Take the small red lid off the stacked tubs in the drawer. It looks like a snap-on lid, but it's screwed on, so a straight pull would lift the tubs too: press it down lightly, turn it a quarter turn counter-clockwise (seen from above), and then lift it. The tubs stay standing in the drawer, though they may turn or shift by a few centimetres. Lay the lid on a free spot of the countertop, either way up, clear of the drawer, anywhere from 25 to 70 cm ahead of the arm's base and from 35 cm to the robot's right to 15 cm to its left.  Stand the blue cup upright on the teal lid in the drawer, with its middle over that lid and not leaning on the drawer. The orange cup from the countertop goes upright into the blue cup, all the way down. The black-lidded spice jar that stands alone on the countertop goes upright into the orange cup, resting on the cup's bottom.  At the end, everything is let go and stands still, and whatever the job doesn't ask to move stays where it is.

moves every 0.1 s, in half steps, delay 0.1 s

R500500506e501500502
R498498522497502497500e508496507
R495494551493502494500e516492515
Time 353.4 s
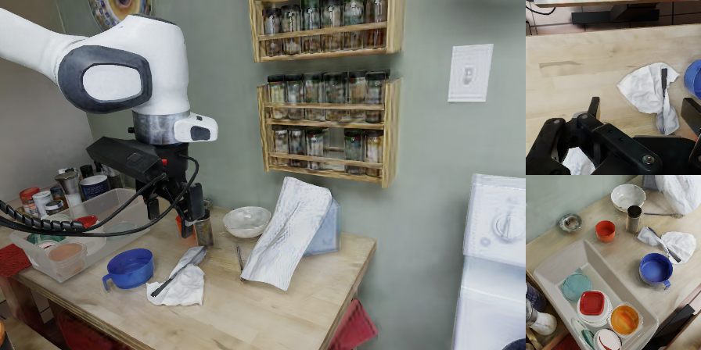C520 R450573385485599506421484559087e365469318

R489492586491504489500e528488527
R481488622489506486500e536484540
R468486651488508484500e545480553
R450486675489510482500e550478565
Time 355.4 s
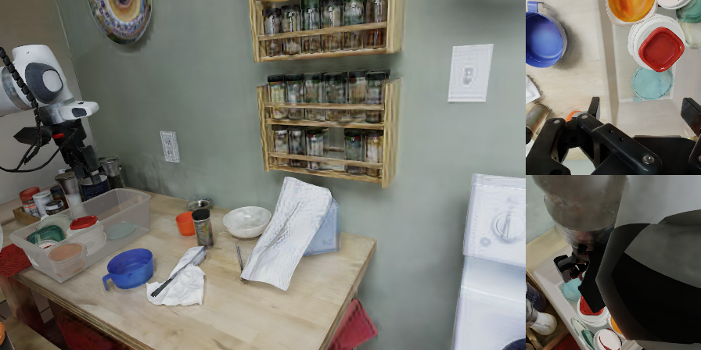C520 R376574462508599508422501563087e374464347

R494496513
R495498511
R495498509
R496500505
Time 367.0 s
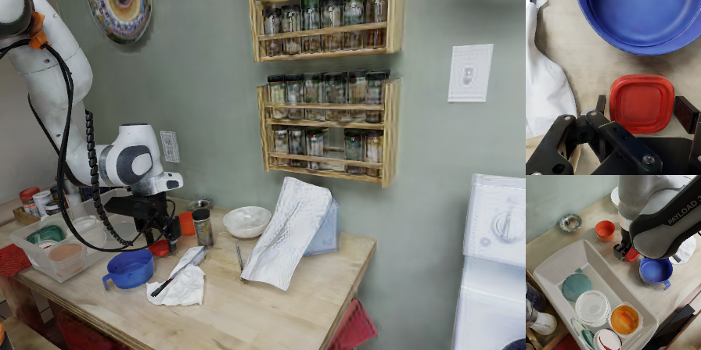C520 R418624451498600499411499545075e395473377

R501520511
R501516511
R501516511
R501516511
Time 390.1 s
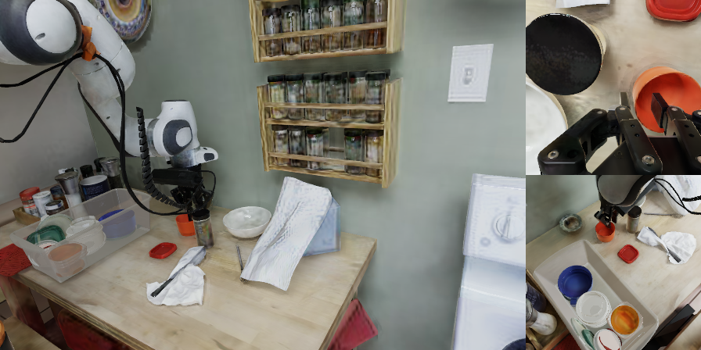C520 R439615476498600500408498538031e408482384

R506512500
R506510500
R506510502
R504508501
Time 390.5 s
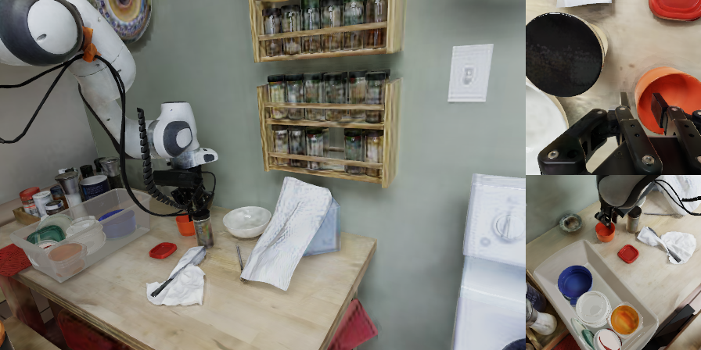C520 R439616475499600500408499539031e408482384

R502506501
hold
hold
hold
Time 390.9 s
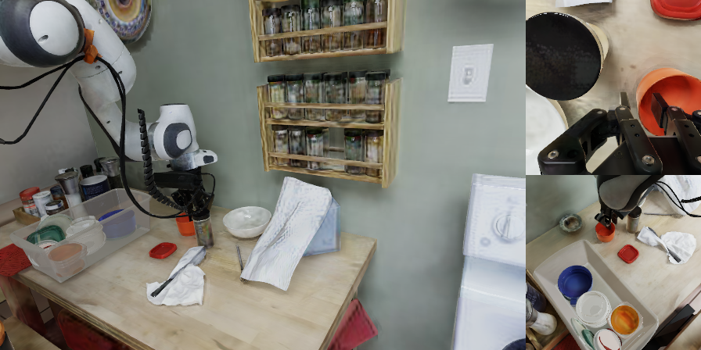C520 R440617475500600500408500539031e407482385

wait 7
R501498502499500502469
R502498501499500502469
R500500500499498502472
R501502498499498502481
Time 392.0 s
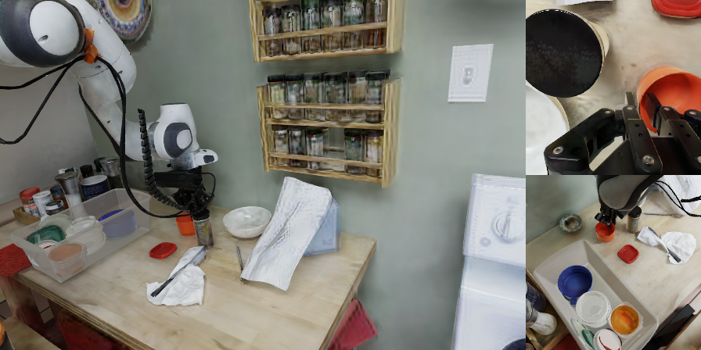C520 R440617476501600500408500539014e407482385

R499502498499498502490
R499502498499498502495
R499458498499498502495
R499414498499498502495
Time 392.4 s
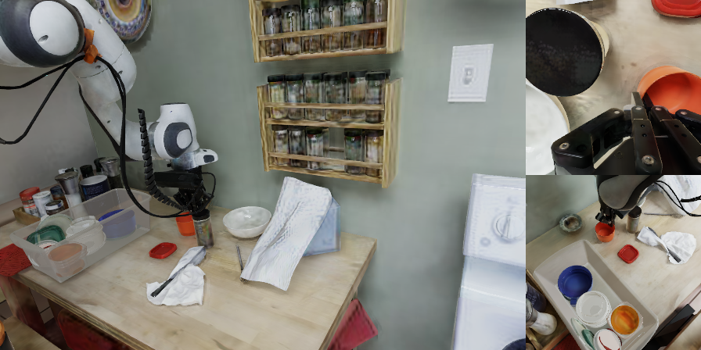C520 R440617476501600500408500539004e407482384

R495374496
R489344495
R465338492
R443344489
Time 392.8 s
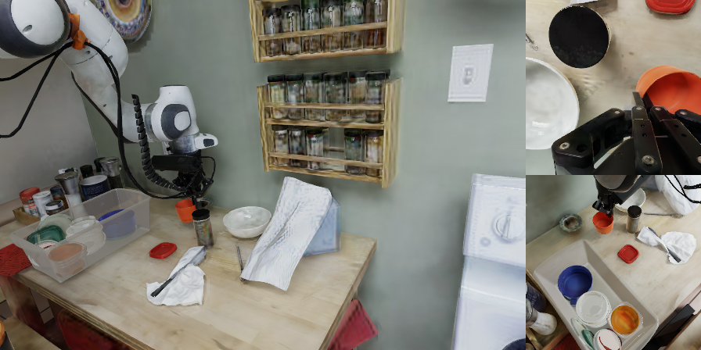C520 R441603478500600500408500539004e404478380

R419380491
R407412491
R404442493
R398468491
